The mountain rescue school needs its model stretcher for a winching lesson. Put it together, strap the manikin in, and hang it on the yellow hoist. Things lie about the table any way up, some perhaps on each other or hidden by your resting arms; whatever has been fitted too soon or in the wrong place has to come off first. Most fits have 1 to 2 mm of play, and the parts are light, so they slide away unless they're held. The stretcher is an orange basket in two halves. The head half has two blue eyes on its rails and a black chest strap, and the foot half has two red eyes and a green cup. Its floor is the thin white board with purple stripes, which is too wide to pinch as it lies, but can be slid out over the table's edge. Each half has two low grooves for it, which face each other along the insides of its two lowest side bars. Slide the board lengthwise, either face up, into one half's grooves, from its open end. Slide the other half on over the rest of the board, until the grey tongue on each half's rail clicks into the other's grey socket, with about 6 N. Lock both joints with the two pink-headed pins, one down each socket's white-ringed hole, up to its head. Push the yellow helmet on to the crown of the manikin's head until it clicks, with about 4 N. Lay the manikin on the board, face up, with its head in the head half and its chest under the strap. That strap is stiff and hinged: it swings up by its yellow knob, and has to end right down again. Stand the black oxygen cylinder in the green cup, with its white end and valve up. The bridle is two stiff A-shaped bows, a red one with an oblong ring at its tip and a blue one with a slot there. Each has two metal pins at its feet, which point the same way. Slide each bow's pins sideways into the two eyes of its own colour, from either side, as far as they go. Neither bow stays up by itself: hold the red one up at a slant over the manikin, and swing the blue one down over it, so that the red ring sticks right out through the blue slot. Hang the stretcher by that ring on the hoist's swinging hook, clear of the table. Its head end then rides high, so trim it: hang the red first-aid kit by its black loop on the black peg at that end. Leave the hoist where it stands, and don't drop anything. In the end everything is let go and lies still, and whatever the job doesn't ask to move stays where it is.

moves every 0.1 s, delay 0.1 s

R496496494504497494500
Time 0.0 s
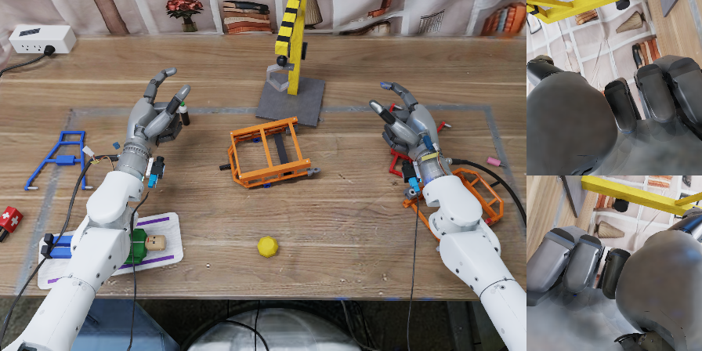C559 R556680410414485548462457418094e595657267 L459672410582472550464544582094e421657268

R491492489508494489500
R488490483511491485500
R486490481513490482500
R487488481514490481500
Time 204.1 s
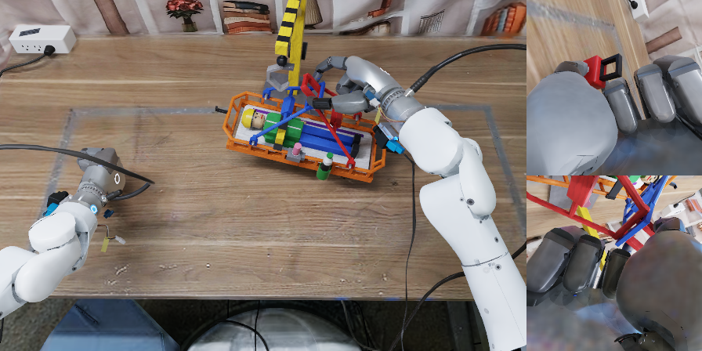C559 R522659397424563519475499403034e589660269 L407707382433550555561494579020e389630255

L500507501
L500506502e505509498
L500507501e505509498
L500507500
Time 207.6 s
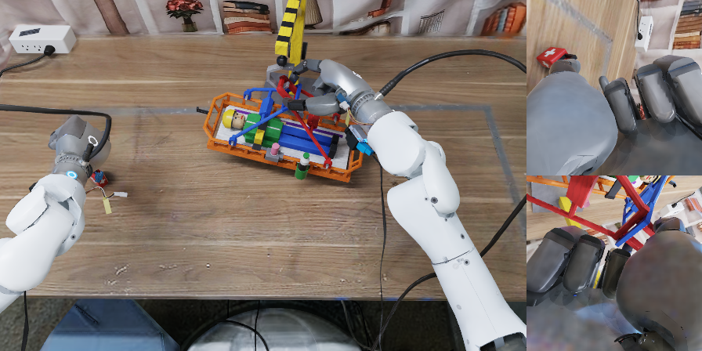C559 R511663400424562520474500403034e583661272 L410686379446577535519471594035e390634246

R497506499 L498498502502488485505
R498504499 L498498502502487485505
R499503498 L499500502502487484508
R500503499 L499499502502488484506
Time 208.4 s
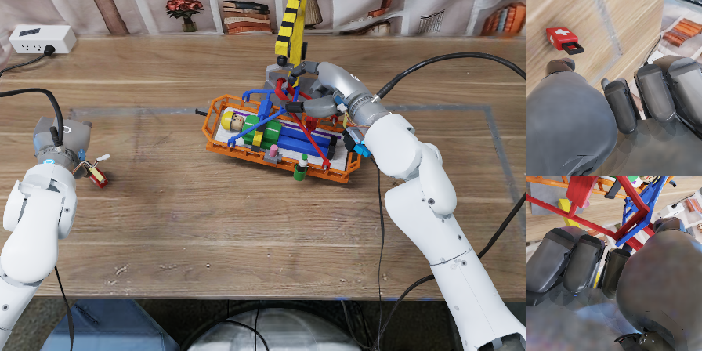C559 R510665400424562520474500403034e582661272 L409687379473593525473468591049e400646245

R500502499 L498503502502487484508
R500502499 L499503502502488484506
R500502499 L498505502501488484505
R500502499 L499507502501488484500
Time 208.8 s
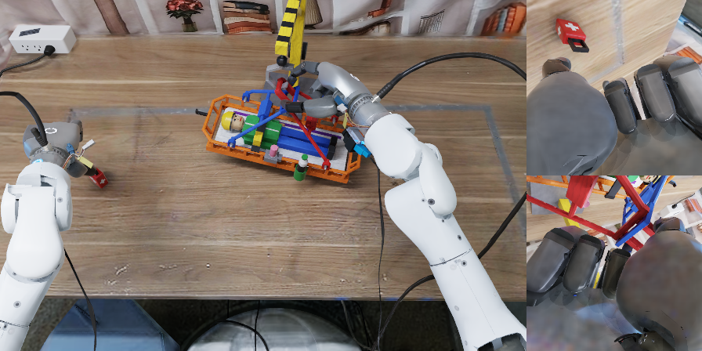C559 R510665400424562520474500403034e582661272 L408688380490597524452474584058e407652246

R500502499 L498508502502488484500
R500502499 L498510502502487484500
L498510502501488486500
L500509502501491488500
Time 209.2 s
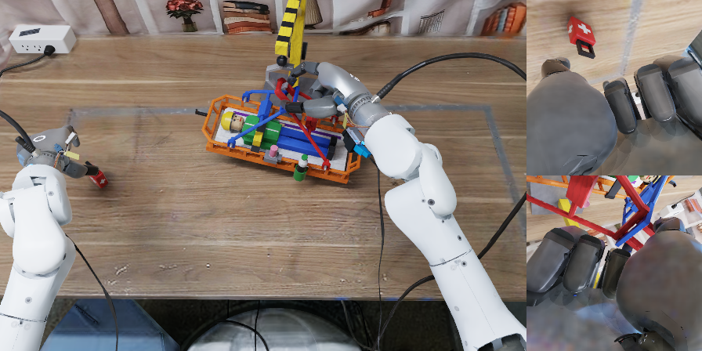C559 R510665399424562520474500403034e582661272 L407692380506596526433485573059e414657247

L499507502501492490500
L499504502501495494500
L500503502501496494500
L499505501501495493500
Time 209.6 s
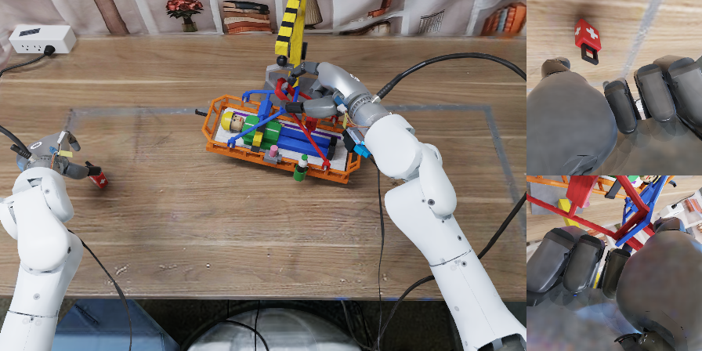C559 R510665399424562520474500403034e582661272 L407695381515595528426493567059e419659248

L498507501501493492500
L499506501501494492500
L500502501501497495500
hold
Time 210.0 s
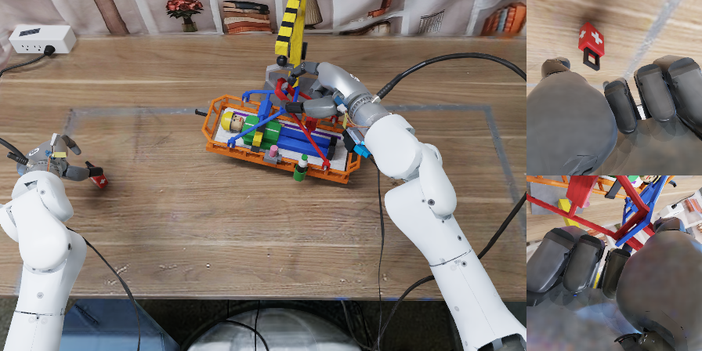C559 R510665399424562520474500403034e582661272 L407697381522593530421499561059e422661249

hold
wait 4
R500501500500500500525
R500500500500500500525
R500500500500500500522
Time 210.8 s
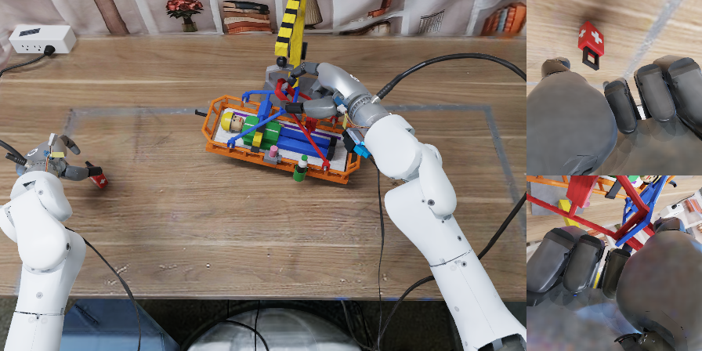C559 R510665399424562520474499403042e582661272 L407697381523592531420500561059e422661249

R500495502501500500505
R500494502
R500494502
R500496501
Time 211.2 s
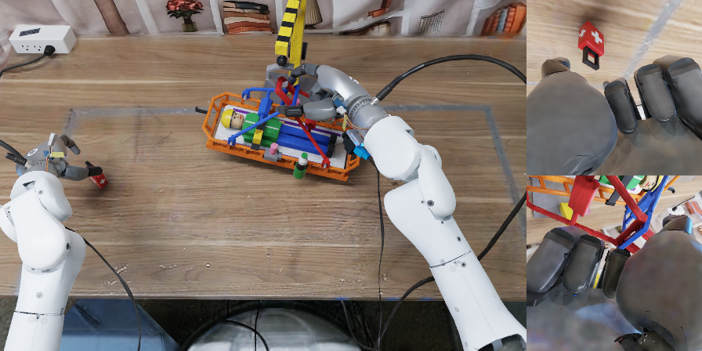C559 R510666399424562520474499403054e582661272 L407697381523592531420500561059e422661249

R508491499 L497514499500502500495
R517485496 L494529498500503500495
R523482495 L493537495498503500500
R523483494 L496534496498502500500
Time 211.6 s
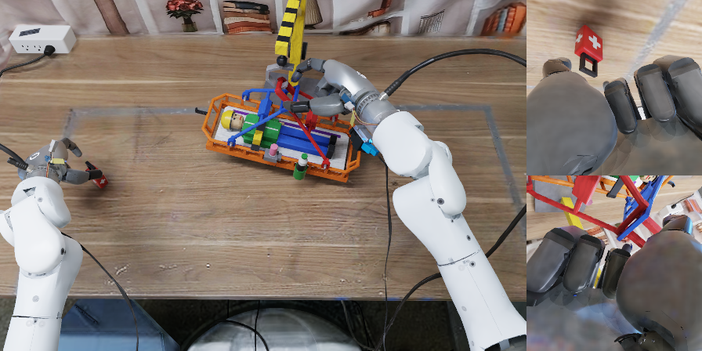C559 R514661398424562520475499403054e585660271 L406703381524592531422499563057e422661248

R526481492 L500525500
R529479491 L503520501
R528481492 L505515503
R530489490 L504508502499501500487
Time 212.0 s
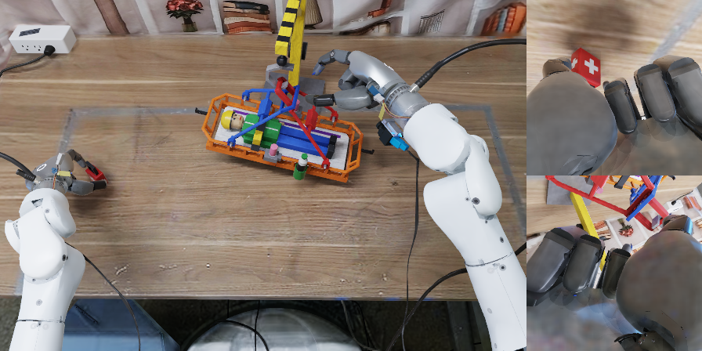C559 R523654395424562520475499403054e590659269 L405712381524592530423499564057e423662248

R533497488 L503504501499501500487
R534501488 L502502502500501500495
R523502492 L501502501
R517507493 L501502500500500500460
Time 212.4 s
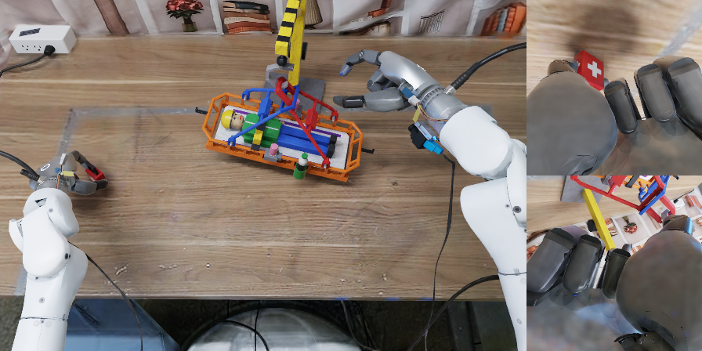C559 R535651392424562520474500403054e595658264 L406713382524592530423500564043e424662249

R514510493 L501501499499500500460
R515512494 L501501499499500500467
R513510496 L501501499500500500467
R510508496 L501501499500500500467
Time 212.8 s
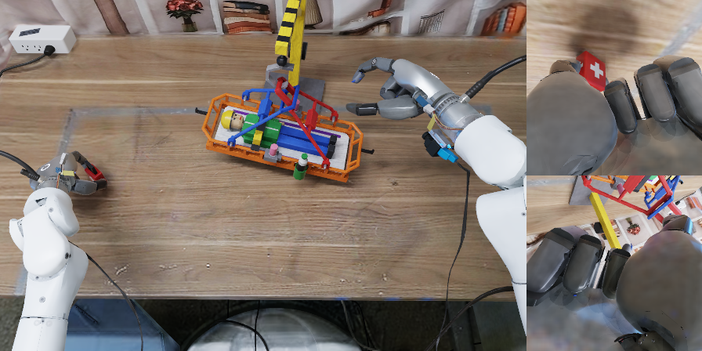C559 R540654390424562520474500403054e597658260 L406713382524592530423500564036e424662249

R509507497 L501501499
R508506497 L501501500
R507506497
R507506497
